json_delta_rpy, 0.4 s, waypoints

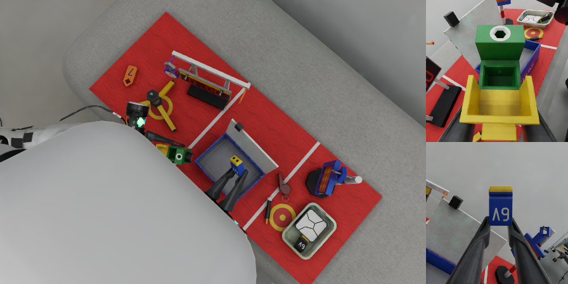R 223 -21 211, 97 15 21, 1 -82 57, 19. L 173 91 157, 56 -75 -35, -83 -52 -22, 28. Camera 168 -14 795, 11 11 -99, 69 -72 0

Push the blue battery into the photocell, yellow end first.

{"right": {"position": {"x": -5.9, "y": 10.5, "z": 29.2}, "rotation": {"roll": -16.1, "pitch": -25.4, "yaw": 14.2}, "grip": 0.00}, "left": {"position": {"x": 0.2, "y": 0.1, "z": -0.1}, "grip": 0.00}}
